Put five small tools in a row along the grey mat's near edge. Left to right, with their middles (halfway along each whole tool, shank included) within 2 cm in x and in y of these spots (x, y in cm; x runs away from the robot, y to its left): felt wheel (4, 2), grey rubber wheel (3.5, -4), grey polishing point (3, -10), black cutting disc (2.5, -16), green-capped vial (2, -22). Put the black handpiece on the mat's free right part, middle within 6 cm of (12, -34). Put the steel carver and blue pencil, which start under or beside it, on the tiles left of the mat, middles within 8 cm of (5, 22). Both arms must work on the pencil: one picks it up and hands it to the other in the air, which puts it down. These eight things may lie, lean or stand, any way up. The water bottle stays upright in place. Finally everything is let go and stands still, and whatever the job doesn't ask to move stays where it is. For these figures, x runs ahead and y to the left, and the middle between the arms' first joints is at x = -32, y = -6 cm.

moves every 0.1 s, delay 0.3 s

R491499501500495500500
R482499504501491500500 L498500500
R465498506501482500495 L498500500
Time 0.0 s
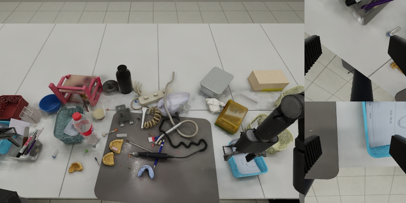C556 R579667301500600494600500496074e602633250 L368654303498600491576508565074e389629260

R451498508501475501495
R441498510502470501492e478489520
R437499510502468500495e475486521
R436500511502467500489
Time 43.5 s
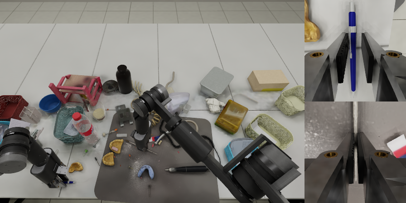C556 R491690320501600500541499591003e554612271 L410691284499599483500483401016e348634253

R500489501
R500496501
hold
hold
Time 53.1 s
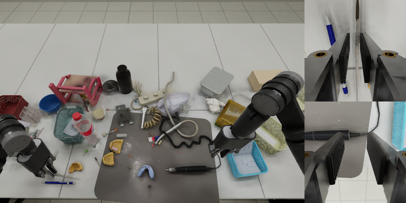C556 R560660303502600500600498500027e612615259 L395690292497598482517519597013e367645244

L549487518506524498508
L557494518506527497513e525487516
L560498518506528497509
L555502516505528496506
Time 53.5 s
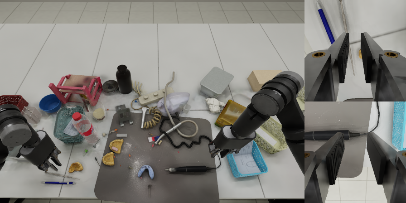C556 R560660303502600500600498500027e612615259 L402680297497599485530515594015e371640251

L549503515505527496500
L533503511503518498500
L522502507502511499500
L509501503501505499500e496493507
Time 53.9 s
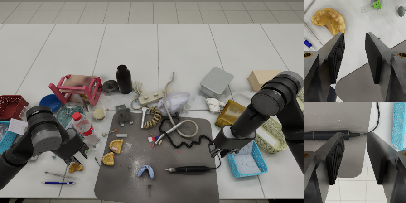C556 R560660303502600500600498500027e612615259 L429680305499600496570504571026e380634258

L503500500e494496505
L497499501
hold
hold
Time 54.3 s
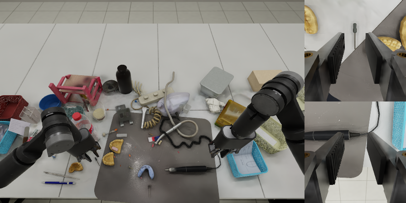C556 R560660303502600500600498500027e612615259 L437681307501600498580501560026e382631261

L501509501500500500494
L502518501500500500494
L500522499500500500495
L500523498
L499518498
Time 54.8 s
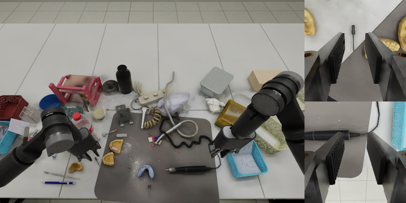C556 R560660303502600500600498500027e612615259 L437682308501600499580500560023e381631261

L499511499
L500507499e496498502
L500504499e496498503
L498502501
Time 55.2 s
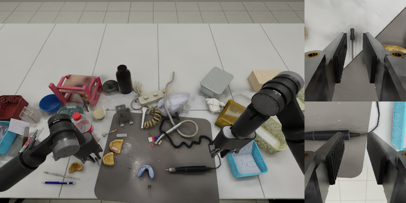C556 R560660303502600500600498500027e612615259 L438690308501600499580499560020e380634259

L499502500
hold
hold
hold
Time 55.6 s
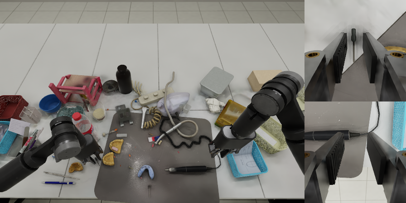C556 R560660303502600500600498500027e612615259 L438692307501600499580500560020e379634259

hold
L500500500500500500480
L500500500500500500480
L500500500500500500491
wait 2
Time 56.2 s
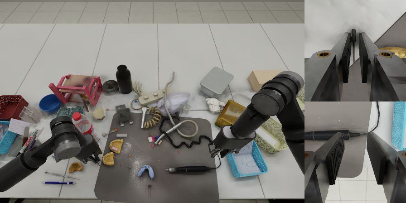C556 R560660303502600500600498500027e612615259 L437692307501600499580500560007e379634259

hold
L500496500
L500492500
L501485500
L501479501
L501479502
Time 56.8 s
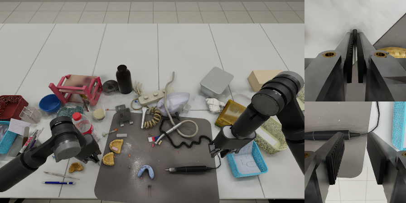C556 R560660303502600500600498500027e612615259 L437692307501600499580500560005e379634259

L501482501
L501490500
L501497501
hold
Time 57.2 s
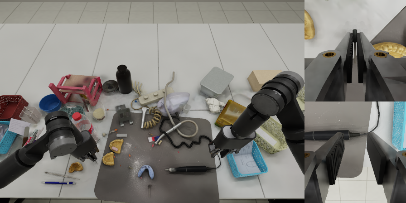C556 R560660303502600500600498500027e612615259 L436685307500600499580501560005e379632261

hold
L509498494500504500496
L518497489500507499496
L533496479501514498496
L545496472501520498496
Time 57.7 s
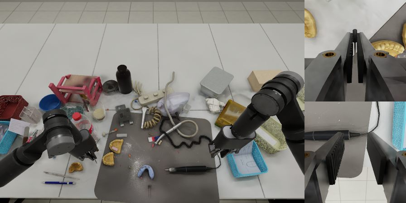C556 R560660303502600500600498500027e612615259 L437683307500600499581500559005e380631261

L552496468501522497496
L554497467501521497496
L553501466501520497496
L555503465501520497496e537503486
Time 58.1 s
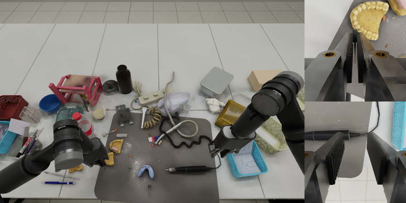C556 R560660303502600500600498500027e612615259 L449681301502600500590498544005e386631261

L545506471500517498496e532504485
L537508476499514498496
L522514486500508499496
L511520493
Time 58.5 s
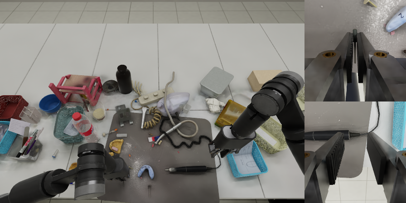C556 R560660303502600500600498500027e612615259 L473681286507600500599493511005e399631258

L504517497e505510487
L501512498e505510487
L502507497
L501505498
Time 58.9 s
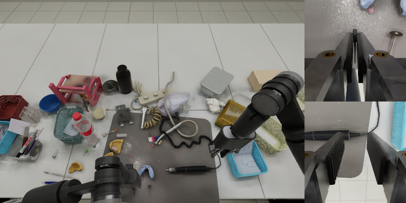C556 R560660303502600500600498500027e612615259 L482687281508600499600492501005e404632255

L501503500
hold
L500501500500500500514
L500500500500500500512e502503495
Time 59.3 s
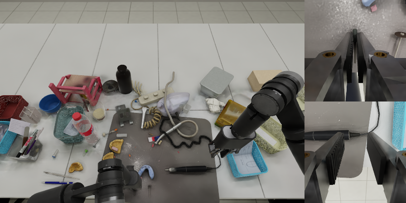C556 R560660303502600500600498500027e612615259 L482690280508600499600492501005e405635252

L500500500500500500510e502503495
hold
hold
hold
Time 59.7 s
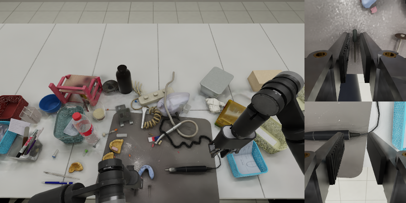C556 R560660303502600500600498500027e612615259 L482691280508600499600492501014e406635251

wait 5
L498487500
L498474500
L495472508500506500500
L490475516499511501500
L479481533499520503509
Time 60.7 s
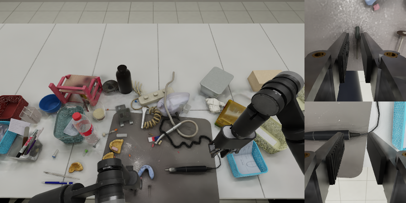C556 R560660303502600500600498500027e612615259 L481688280507600499600493501014e406634252

L471486546498529504509
L463490555499530505512
L462491557499530505508
L462495558499530506514
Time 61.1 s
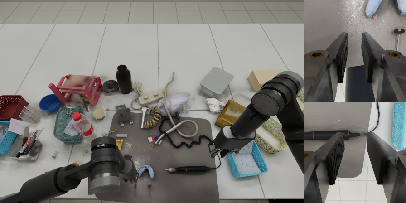C556 R560660303502600500600498500027e612615259 L476679288504600494597495474019e405626260

L463498556500529506511
L464500554502534507508
L464502552503537507500e504478509
L468503547502533507500e505486504
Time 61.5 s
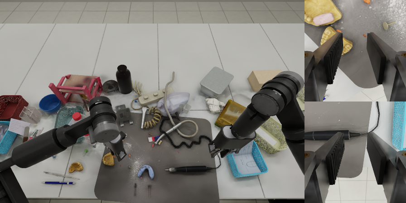C556 R560660303502600500600498500027e612615259 L461678310494599492573499432032e400610273

L474505539501527505500
L481503526501517503500
L488501517501510502500
L494501508500504501500e505503497
